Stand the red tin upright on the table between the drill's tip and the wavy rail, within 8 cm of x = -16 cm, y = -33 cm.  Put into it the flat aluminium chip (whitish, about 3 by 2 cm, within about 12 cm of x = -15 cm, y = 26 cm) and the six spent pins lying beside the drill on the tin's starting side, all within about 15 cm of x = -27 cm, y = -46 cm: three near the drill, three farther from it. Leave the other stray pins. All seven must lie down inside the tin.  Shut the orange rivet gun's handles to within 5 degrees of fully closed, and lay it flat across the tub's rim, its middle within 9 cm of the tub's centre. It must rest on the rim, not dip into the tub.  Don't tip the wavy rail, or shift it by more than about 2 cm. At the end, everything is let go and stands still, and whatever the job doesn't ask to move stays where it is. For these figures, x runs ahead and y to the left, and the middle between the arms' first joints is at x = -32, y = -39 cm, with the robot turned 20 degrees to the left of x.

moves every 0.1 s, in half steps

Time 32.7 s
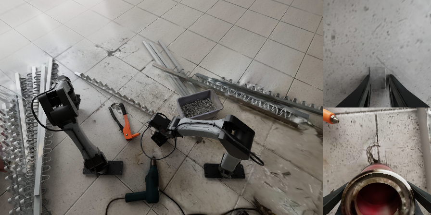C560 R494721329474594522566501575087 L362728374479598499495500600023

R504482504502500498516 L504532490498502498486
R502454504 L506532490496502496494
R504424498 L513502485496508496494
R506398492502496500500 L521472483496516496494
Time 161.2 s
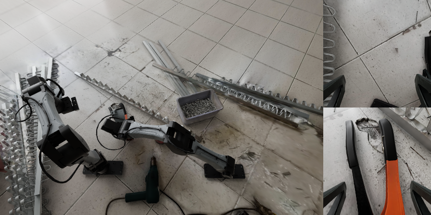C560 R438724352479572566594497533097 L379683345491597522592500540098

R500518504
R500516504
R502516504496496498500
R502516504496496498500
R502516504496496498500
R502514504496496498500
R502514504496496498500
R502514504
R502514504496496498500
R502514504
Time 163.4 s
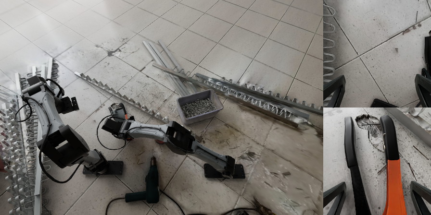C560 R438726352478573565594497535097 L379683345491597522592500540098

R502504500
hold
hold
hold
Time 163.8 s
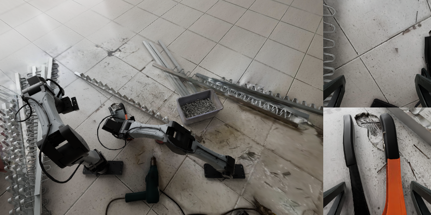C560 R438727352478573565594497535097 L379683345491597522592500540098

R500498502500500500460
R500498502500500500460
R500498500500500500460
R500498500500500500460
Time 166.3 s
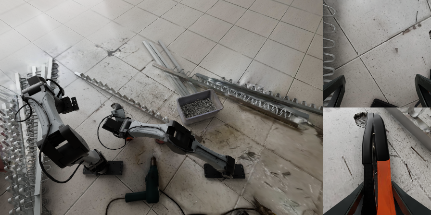C560 R440726353480574564593493537038 L379683345491597522592500540098

R499348524513504513490
R491354524515504519490
R489334523515504523490
R487340521515504523490
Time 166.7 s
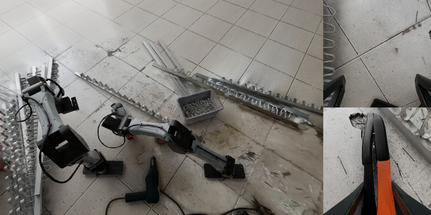C560 R442722353484576563592489537038 L379683345491597522592500540098

R483340521517504525490
R481356523517504527490
R489348521515504525490
R487350521515504525490
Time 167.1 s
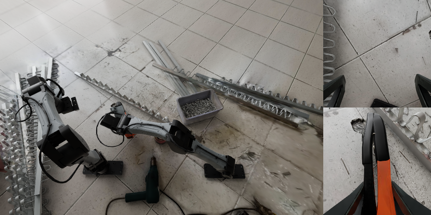C560 R442719353484576563592489537038 L379683345491597522592500540098

R485350523517504527490
R485340523517504527490
R489352521515502525490
R487354523517504527490
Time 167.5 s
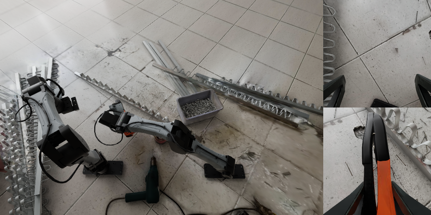C560 R442713354483576563592489537038 L379683345491597522592500540098

R493352522515504525490
R495358520515504523490
R491360520515504525490
R495358520515502525490
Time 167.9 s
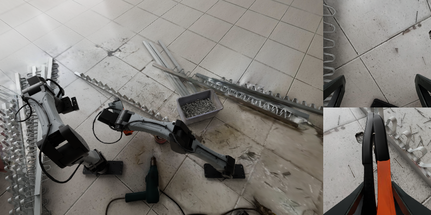C560 R442709354483575564593490537038 L379683345491597522592500540098

R513350521513502521490
R511352521515504523490
R505352522515504527490
R497350518517504529490
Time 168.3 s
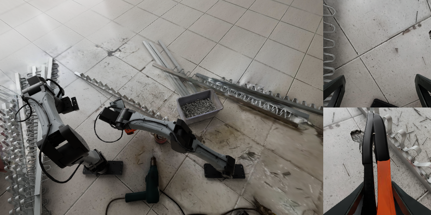C560 R444708355485577563592488536038 L379683345491597522592500540098

R493354516517502529490
R507342516517502527490
R507342516517502529490
R505344516517502529490
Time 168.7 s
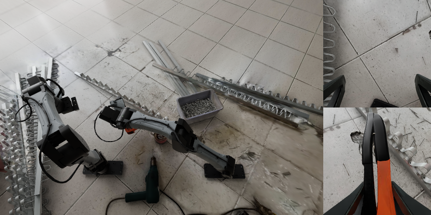C560 R445706355485577563592488537038 L379683345491597522592500540098

R499354518517502529490
R505362520515504527490
R517366521515504525490
R527364521515504525490
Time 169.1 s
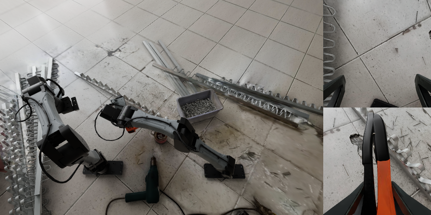C560 R446703355485576563592488537038 L379683345491597522592500540098

R521362519515504527490
R501358520518502531490
R497360522520502535490
R507368520520502531490
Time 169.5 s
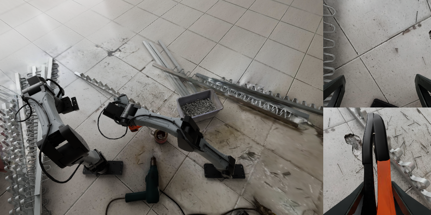C560 R451701355486577562592487536038 L379683345491597522592500540098

R521370519517502529490
R523366525518504531490
R525366527520504533490
R525368529520504533490
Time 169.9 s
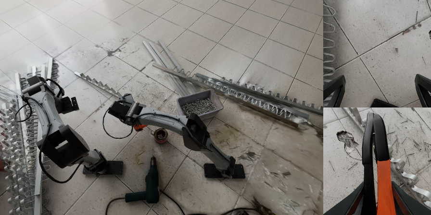C560 R458700356488578562593487535038 L379683345491597522592500540098

R527374527520502533490
R527376527520502533490
R529380527520502531490
R531378529520502531490
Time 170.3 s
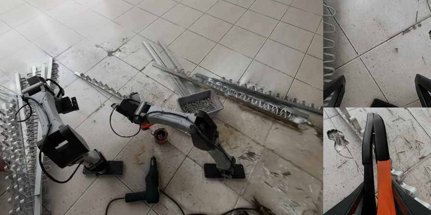C560 R465699357488578562593487535038 L379683345491597522592500540098

R535380528520502531490
R541382528520502531490
R545384530522502531490
R548386532522502531490
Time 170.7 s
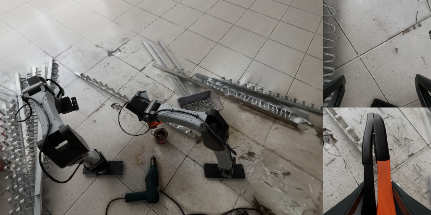C560 R475697358488578561593488534038 L379683345491597522592500540098

R550386532522502531490
R554388533521502529490
R558390533521502529490
R562394533521502529490
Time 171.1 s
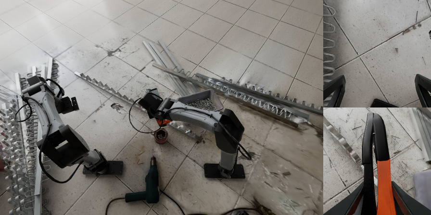C560 R490695361488578561594489531038 L379683345491597522592500540098

R564398533521502527490
R539400530523500527490
R537402530523498527490
R542404532523498527490
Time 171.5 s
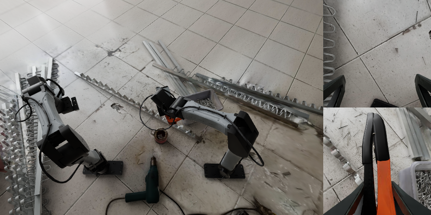C560 R502694362489579561595491530038 L379683345491597522592500540098

R545408530523498525490
R556404533523500523490
R556404535525500523490
R554408533525498523490
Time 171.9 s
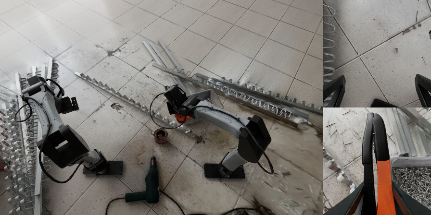C560 R513693364489579560596492528038 L379683345491597522592500540098

R558410533525498523490
R558412535525496523490
R544412534527496521490
R544412534527496521490
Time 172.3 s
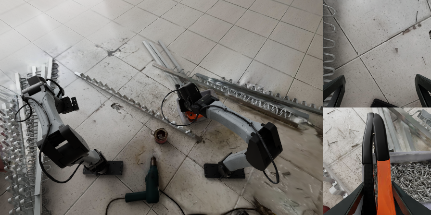C560 R529692366490580559597494525038 L379683345491597522592500540098

R548414534529494519490
R532416533529494519490
R542416534529494517490
R544416538529494517490
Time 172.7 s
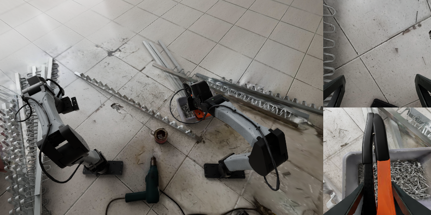C560 R539691367489580559597495524038 L379683345491597522592500540098

R550438534529492517490
R552456534529494515490
R521454529531492515490
R500460532531490515490
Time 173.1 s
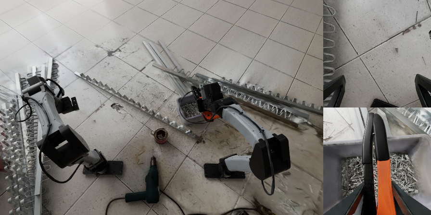C560 R550697367490582556598496522038 L379683345491597522592500540098

R490454539535490514490
R488454539535490514490
R488460535531492513490
R487466531527494511490
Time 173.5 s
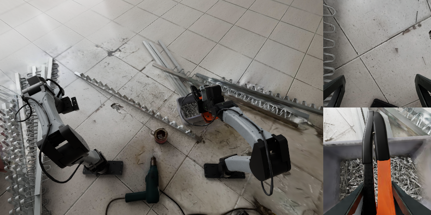C560 R550699368486579560597498525038 L379683345491597522592500540098

R487470529522496509490
R489466527520496507490
R489468527518496507490
R491472526518498507490
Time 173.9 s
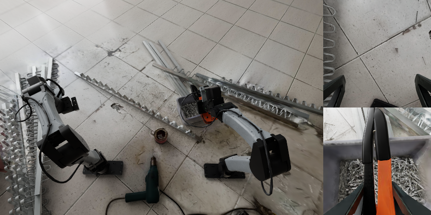C560 R550701368485578561597498525038 L379683345491597522592500540098

R491476526518498507490
R491480524516498505490
R491486524514498505490
R489486525514498505490
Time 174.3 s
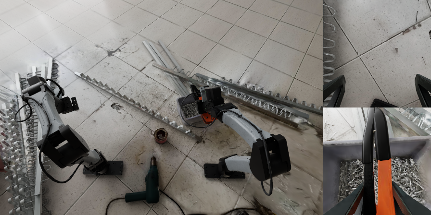C560 R550701368485578561597499526038 L379683345491597522592500540098

R489486525514498505490
R491486524514498505490
R489486525514498505490
R489486525514498505490
R489486525514498505490
R489486525514498505490
R489486525514498505490
R491486524514498505490
R491486524514498505540
R489486525514498505540
R491486522512498505540
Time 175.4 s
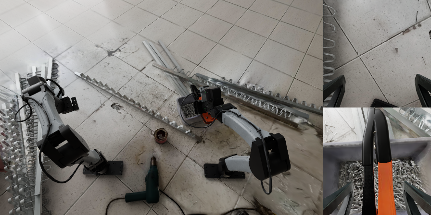C560 R549702369484576563597499526076 L379683345491597522592500540098

R493480518510498504524
R493462514510498504519
R495446512510498504509
R496422504508498504500
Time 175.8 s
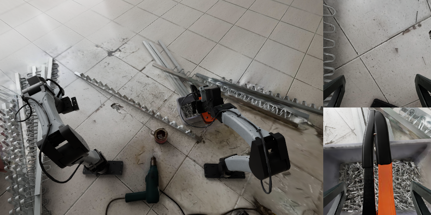C560 R549701370484576563597499526097 L379683345491597522592500540098

R498400498510498504500
R503388478510498504500
R510390457508498504500
R511410447
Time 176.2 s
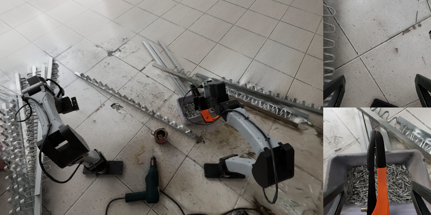C560 R550689369483574565597499526097 L379683345491597522592500540098

R511426447
R508452464
R505468480
R502474490
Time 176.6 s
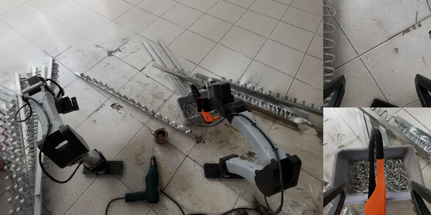C560 R552683362484575564597499526097 L379683345491597522592500540098

R498472496
R496468500508498504500
R496466502508498504500
R496466504508498504500
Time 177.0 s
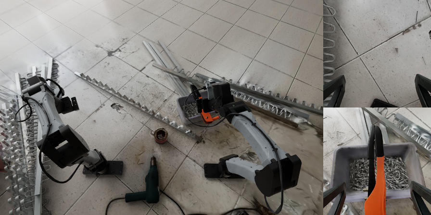C560 R552684362484576563597499526097 L379683345491597522592500540098

R496466504510498504500
R496466504510498504500
R496466504510498504500
R496466504510498504500
R496466504510498504500
R494466504510498504500
R496468504510498504500
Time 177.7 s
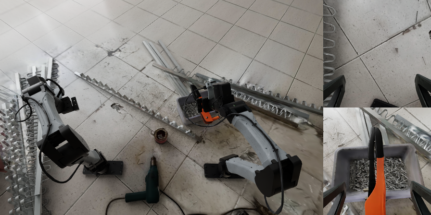C560 R552682362484575564597499526097 L379683345491597522592500540098

R496474502508498504500
R498484502
R496486502
R496486502
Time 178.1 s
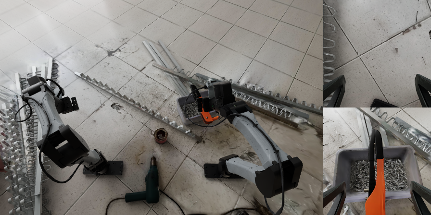C560 R552681362484574565597499526097 L379683345491597522592500540098

R496486502
R496486502
R496486502
R496486502
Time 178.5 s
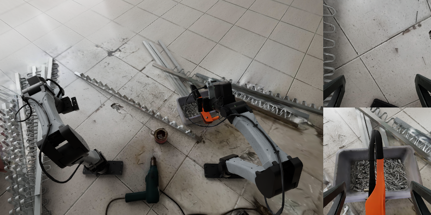C560 R552681362483574565597499526097 L379683345491597522592500540098

R498488504
R498488504
R496488502
R496488502
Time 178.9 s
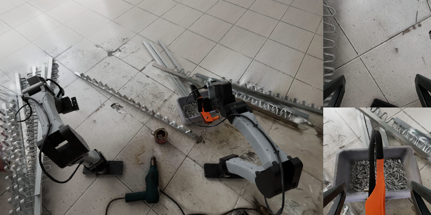C560 R552681362483574565597499526097 L379683345491597522592500540098

R496488502
R498488504
R496488502
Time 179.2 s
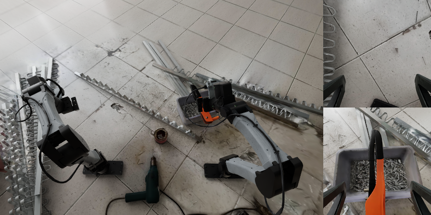C560 R552681362483574565597499526097 L379683345491597522592500540098

R496488502
R496488502
R498488504
R498488504
R496488502
R496488502
done
